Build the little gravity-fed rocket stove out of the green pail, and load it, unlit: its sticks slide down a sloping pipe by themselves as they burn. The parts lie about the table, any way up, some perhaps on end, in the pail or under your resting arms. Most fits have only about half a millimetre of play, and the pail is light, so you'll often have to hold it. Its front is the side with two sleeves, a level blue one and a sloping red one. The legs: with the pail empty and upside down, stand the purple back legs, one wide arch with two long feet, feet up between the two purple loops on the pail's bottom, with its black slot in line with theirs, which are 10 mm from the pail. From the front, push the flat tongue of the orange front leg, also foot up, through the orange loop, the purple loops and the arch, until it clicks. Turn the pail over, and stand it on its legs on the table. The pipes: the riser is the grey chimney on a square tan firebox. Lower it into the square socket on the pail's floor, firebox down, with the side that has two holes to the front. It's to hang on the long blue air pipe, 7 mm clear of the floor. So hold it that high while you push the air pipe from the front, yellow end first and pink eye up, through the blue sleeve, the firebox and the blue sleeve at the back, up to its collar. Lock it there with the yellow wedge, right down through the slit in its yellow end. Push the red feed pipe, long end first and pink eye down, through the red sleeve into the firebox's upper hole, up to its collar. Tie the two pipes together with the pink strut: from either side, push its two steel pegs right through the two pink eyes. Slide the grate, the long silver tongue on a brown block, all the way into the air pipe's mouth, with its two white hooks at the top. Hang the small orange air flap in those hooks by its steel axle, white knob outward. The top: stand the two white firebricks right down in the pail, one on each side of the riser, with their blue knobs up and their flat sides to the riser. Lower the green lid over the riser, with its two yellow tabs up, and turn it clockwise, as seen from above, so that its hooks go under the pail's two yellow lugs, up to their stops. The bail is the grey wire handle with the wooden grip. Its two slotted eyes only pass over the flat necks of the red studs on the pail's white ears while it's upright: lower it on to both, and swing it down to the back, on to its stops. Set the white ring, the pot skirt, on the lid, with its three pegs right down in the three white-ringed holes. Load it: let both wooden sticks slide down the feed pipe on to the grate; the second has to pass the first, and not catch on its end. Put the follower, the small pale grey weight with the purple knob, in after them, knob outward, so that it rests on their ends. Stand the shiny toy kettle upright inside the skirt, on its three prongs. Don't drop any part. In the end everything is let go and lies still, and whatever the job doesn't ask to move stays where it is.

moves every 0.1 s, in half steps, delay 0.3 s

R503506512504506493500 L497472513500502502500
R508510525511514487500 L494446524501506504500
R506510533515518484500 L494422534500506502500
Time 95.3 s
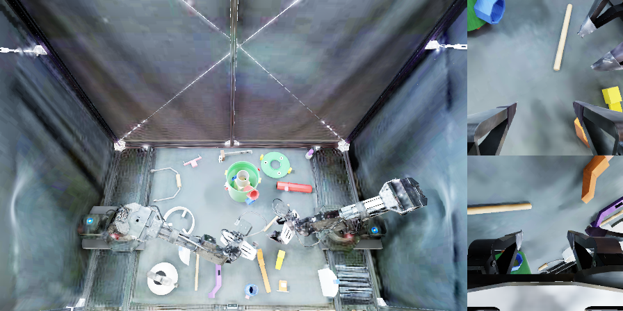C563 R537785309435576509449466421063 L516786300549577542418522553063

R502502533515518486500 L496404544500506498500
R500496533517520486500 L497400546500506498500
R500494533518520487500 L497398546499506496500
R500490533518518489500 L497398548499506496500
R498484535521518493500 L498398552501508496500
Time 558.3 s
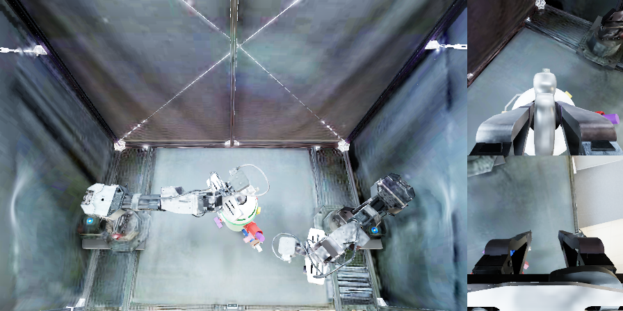C563 R556729270494600492479491403037 L506711323559572536448499585021

L494474508498498492490
L494474508498498492490
L494474508498498492490
L494474508498498492490
L494472508498500492490
L494472508498500492490
L494472508498498492490
L494472510498498492490
L494474508498498492490
L496472509500500490490
L496472507500500490490
L494472508498498492490
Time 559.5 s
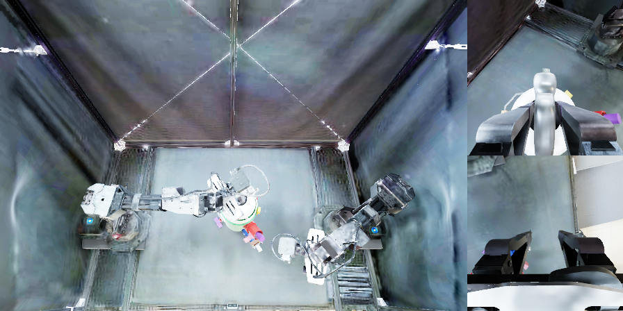C563 R556729270494600492479491403037 L506712323558573536448499585021

L494472510498498492490
L494472508498498492490
L494470508498500490490
L496470507498500490490
L496470507498498490490
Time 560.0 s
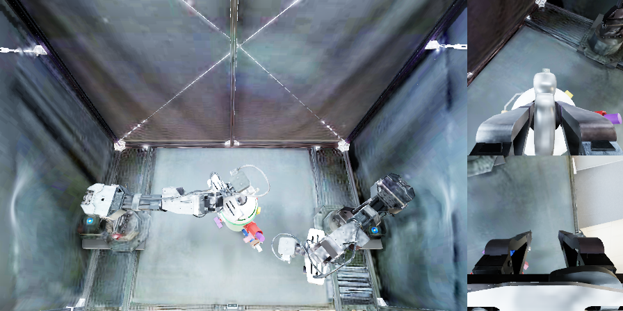C563 R556729270494600492479491403037 L507712323558573536448499585021

L494470510498498490490
L494470508498498492490
L494470510500498492490
L494470508498500492490
L496470507498500490490
L496470507498500490490
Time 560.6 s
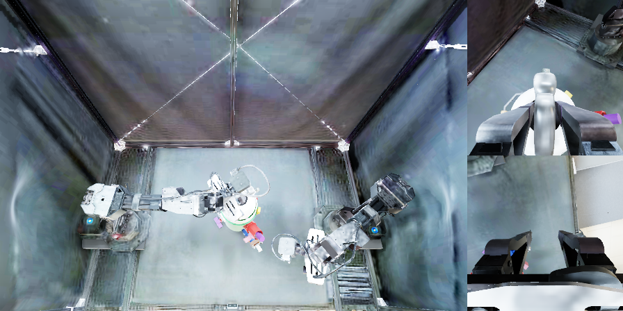C563 R556729270494600492479491403037 L507712323558573536448499585021

L496468509500498490490
L494468510498498490490
L494470508498498490490
L494470508498500492490
L494470508498500490490
L494470508498498490490
L494470510500498492490
L494470510500498492490
L494470508498500492490
L496472507498500490490
L496470507498500490490
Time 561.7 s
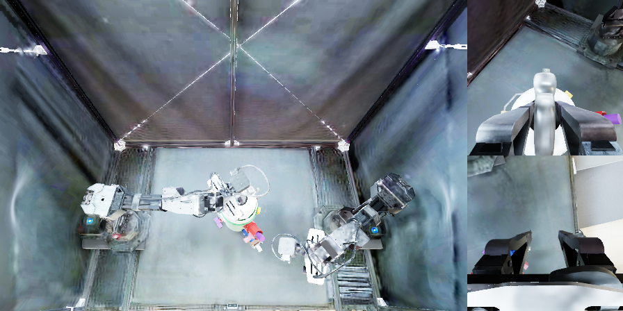C563 R556729270494600492479491403037 L507712323558573537448499585021

L494470508498498490490
L494470508498498492490
L494470508498498492490
L494470508498500492490
L496470507500500490490
L496470507500500490490
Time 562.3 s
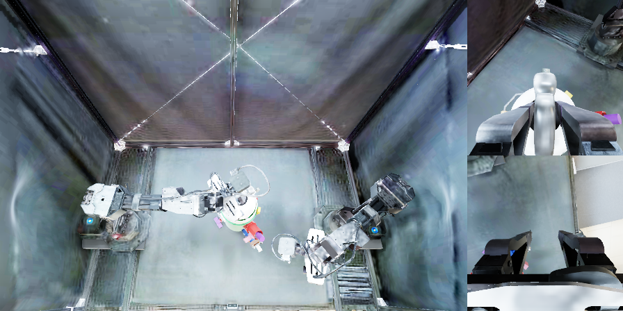C563 R556729270494600492479491403037 L507712323558573536448499585021

L494468508498498490490
L494470508498498492490
L494472508498500492490
L494470508498500490490
L496470507498500490490
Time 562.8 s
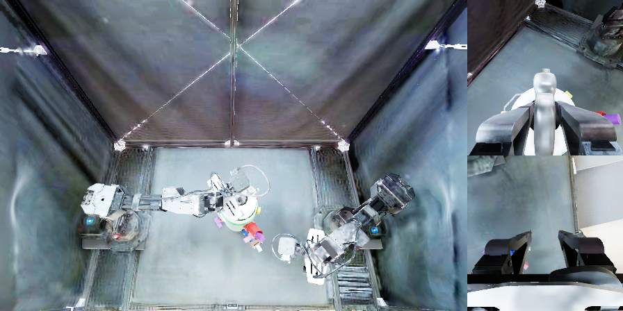C563 R556729270494600492479491403037 L507712323558573536448499585021

L494470510500498492490
L494470510500498490490
L494470508498498490490
L494470508498500492490
L494470508498500492490
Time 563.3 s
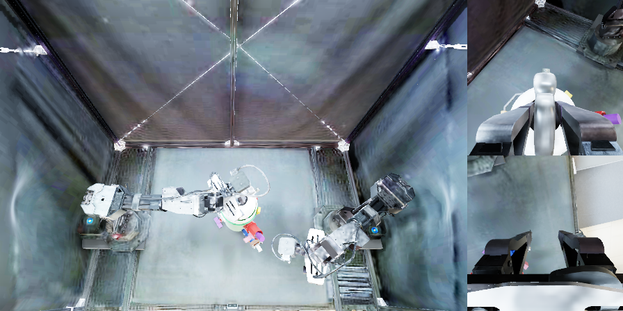C563 R556729270494600492479491403037 L507712323558573536448499585021

L494472508498498492490
L494470508498498490490
L494470508500500490490
L494468508500500490490
L494470508498500492490
L494472508498498492490
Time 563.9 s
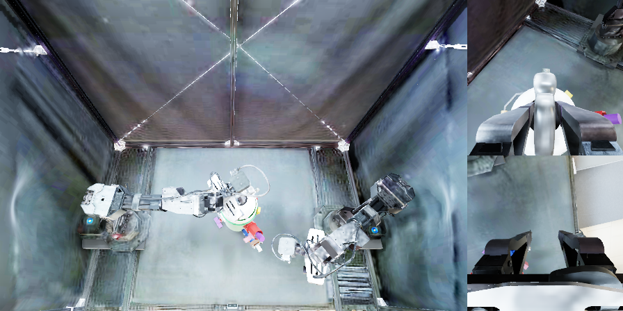C563 R556729270494600492479491403037 L507712323559573536448499585021

L494468508498498490490
L494468508500500490490
L494468508500500490490
L494470510498498492490
L494470508498498492490
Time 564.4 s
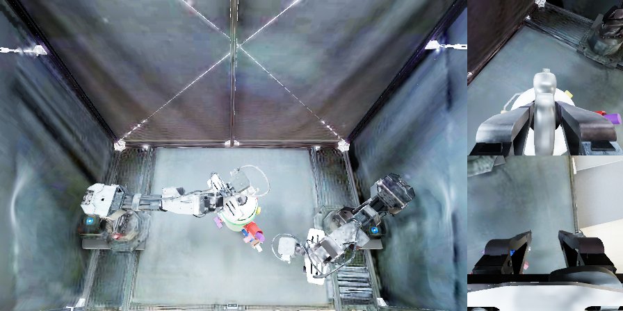C563 R556729270494600492479491403037 L507712323558573536448499585021

L494470508498498492490
L496470507498500490490
L496468507498500490490
L496468507500500490490
L494468510500498490490
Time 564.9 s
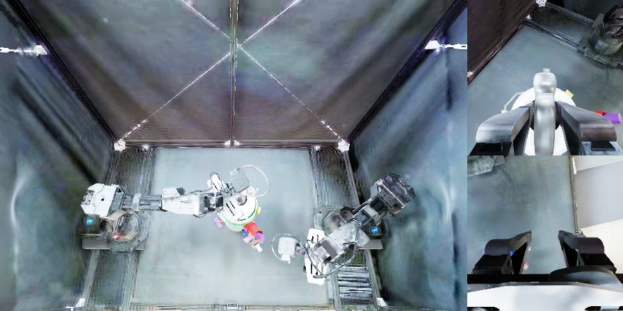C563 R556729270494600492479491403037 L506712323558573536448499585021

L494468508500500490490
L494470508498500490490
L494470508498500492490
L494472508498498492490
L492470508498498492490
L494468508498500490490
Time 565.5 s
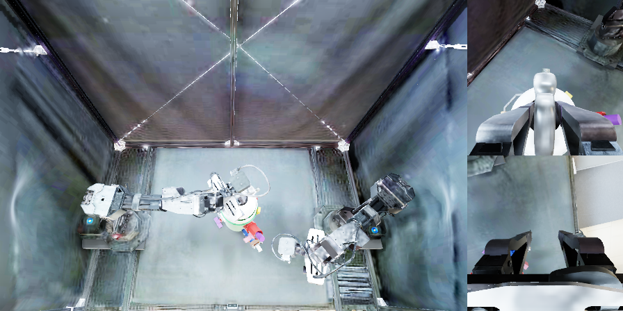C563 R556729270494600492479491403037 L507712323559572536448499585021

L494468508500500490490
L494468508498498490490
L494470510498498492490
L494468508500500492490
L494470508498500490490
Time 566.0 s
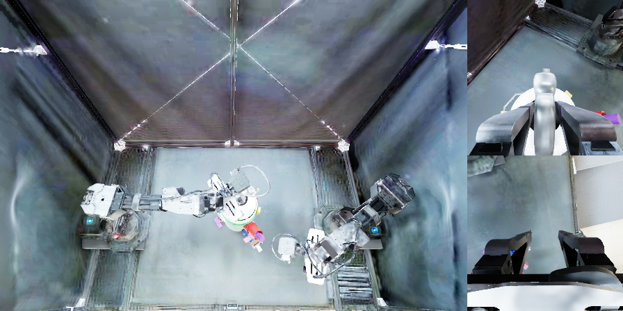C563 R556729270494600492479491403037 L507712323559573536448499585021

L496468507498498490490
L496470509498498490490
L494468508498498490490
L494468508500500490490
L494468508500500490490
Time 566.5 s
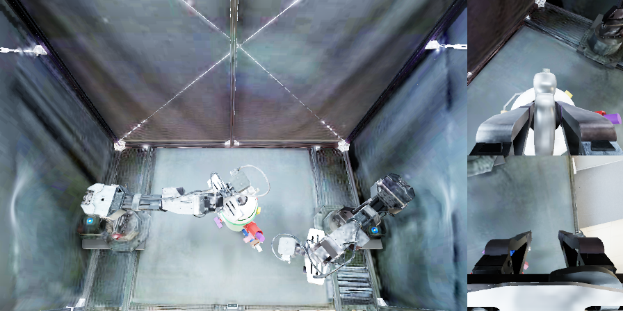C563 R556729270494600492479491403037 L507712323558573536448499585021

L494470510500500492490
L494470508498498492490
L491474513497496486490
L491480515494496483490
L489488515496496484490
L489488513497498486490
L490488511498498490490
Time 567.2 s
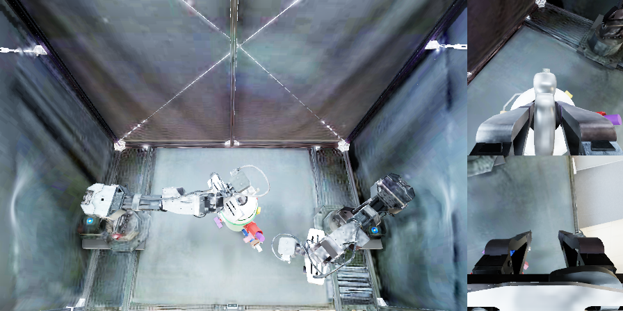C563 R556729270494600492479491403037 L507713323559572536448500585021

L490484511500498490490
L490484511500498490490
L490482511500498490490
L490478511498498490490
L492474510498500490490
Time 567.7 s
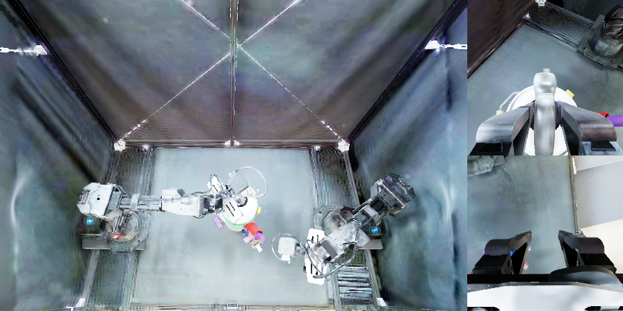C563 R556729270494600492479491403037 L507718324560571536447502585021

L492474508498500490490
L492474508498498490490
L492472508498498490490
L492474508498498492490
L492472508498498492490
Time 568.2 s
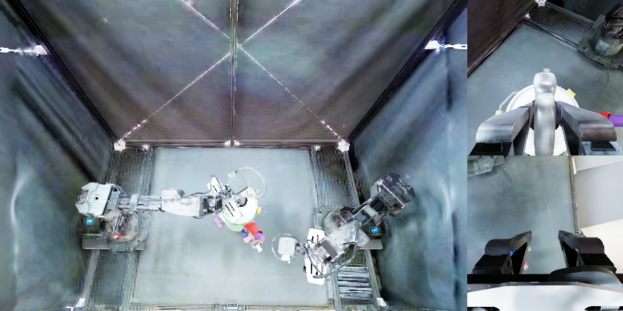C563 R556729270494600492479491403037 L507719324560571536447502585021

L492472508498498492490
L492472508498498492490
L492472508498498492490
L492472508498498492490
L494476508498500492490
L495480503499500494490
L499490502
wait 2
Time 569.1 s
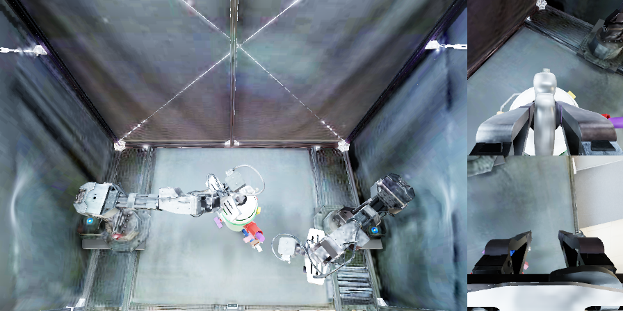C563 R556729270494600492479491403037 L506717325562570536446504584021

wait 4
L500496500
L500496500
hold
hold
hold
L501504498500500502490
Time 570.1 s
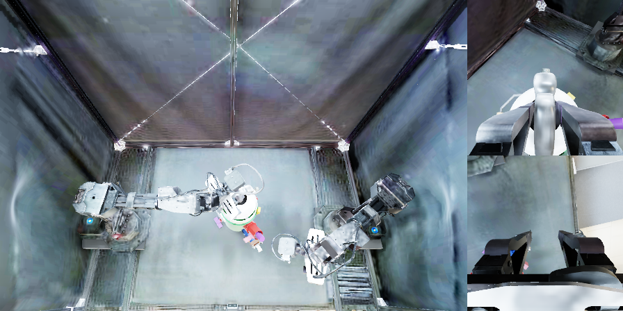C563 R556729270494600492479491403037 L506716325563569536446505584021

L503510495501500506490
L504514493502502508490
L506512492501502506490
L511520493
L509524494
L509522494
L507522494
L505520495
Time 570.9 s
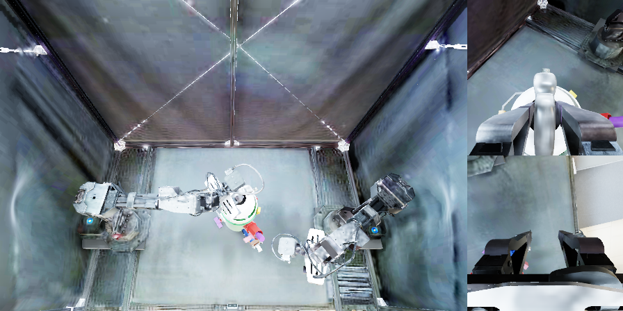C563 R556729270494600492479491403037 L505717325561570536446504584021

L505520495
L505518495
L505518495
L505518495
L505518495
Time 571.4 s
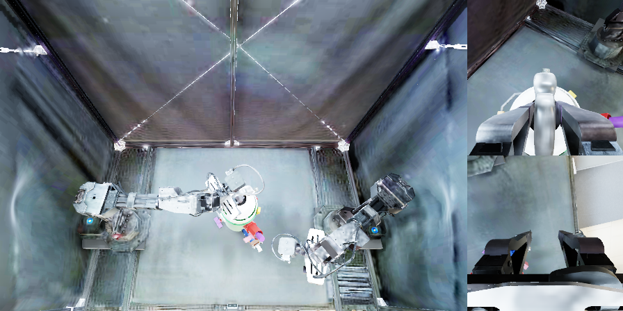C563 R556729270494600492479491403037 L505718325561570536447504584021

L505518495
L505516495
L505516495
L505510495
L503506495
L502504500
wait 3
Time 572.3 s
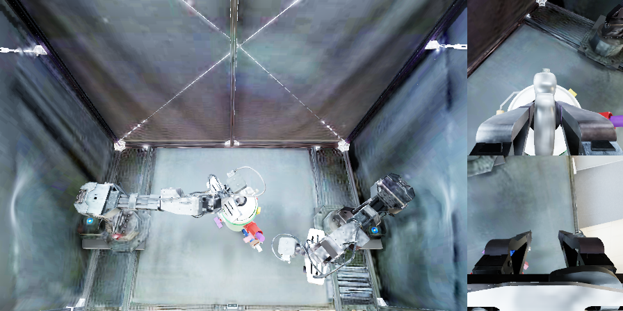C563 R556729270494600492479491403037 L506719325561571536447502585021

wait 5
L500502500500500502519
L500502500500500502519
L500500500500500500516
L500492500
L500492500
L498492500
L498492500
L486478493
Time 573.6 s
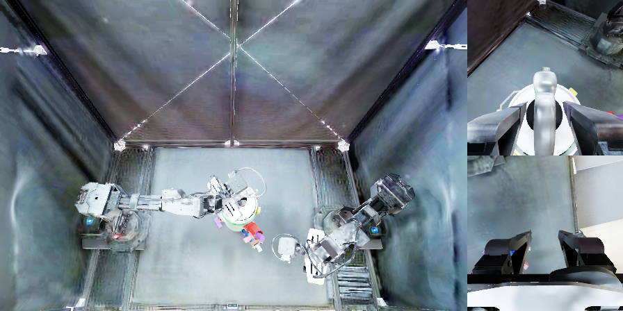C563 R556729270494600492479491403037 L506721325560572536447502585039

L476464485
L444442475
L417420471
L390428482501500494500
L375458496
L372480507
L373488513
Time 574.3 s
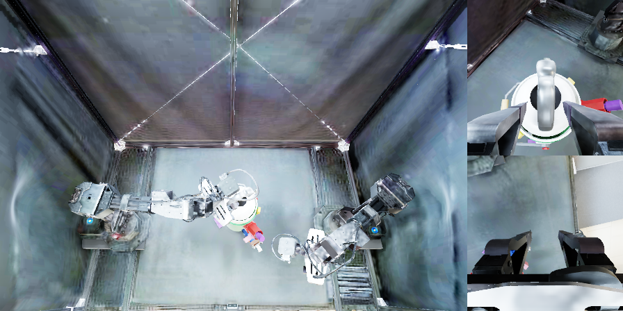C563 R556729270494600492479491403037 L495712320560572536447501585039

L397494509
L419498507
L444502506
L456502505
L466502504
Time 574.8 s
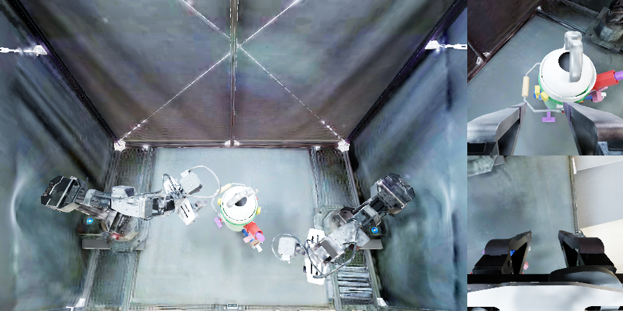C563 R556729270494600492479491403037 L471709321560571536447502585039

L472502503
L482502502
L490502502
L497504503
L499504502
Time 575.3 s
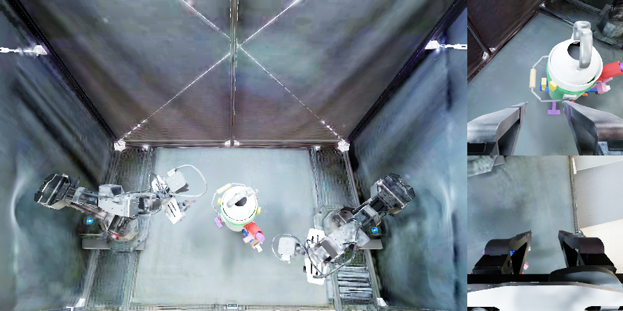C563 R556729270494600492479491403037 L465709322560571536447502585039

hold
hold
hold
hold
hold
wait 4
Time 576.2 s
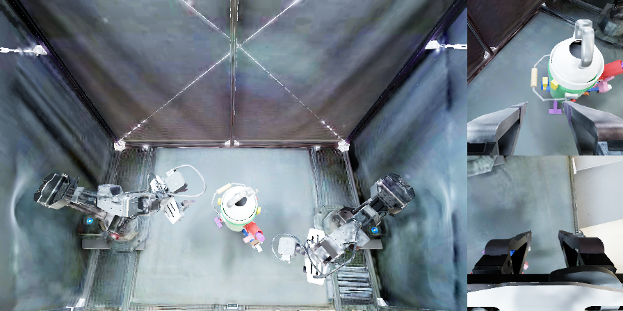C563 R556729270494600492479491403037 L464709322560571537447502585039

hold
hold
hold
hold
hold
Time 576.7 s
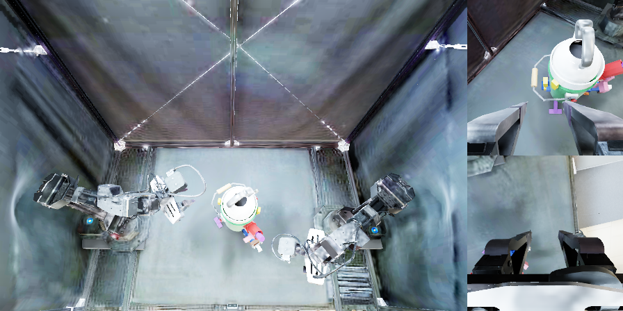C563 R556729270494600492479491403037 L464709322560571537447501585039

hold
hold
hold
hold
hold
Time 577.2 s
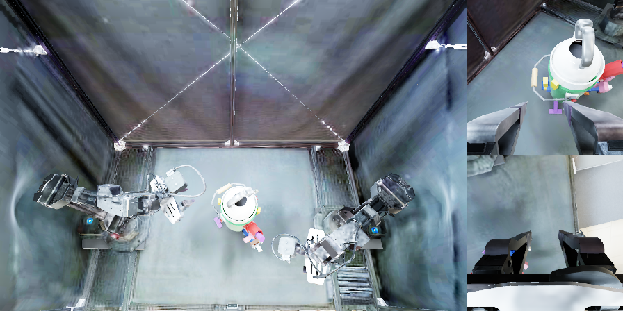C563 R556729270494600492479491403037 L464709322560571537447501585039

done
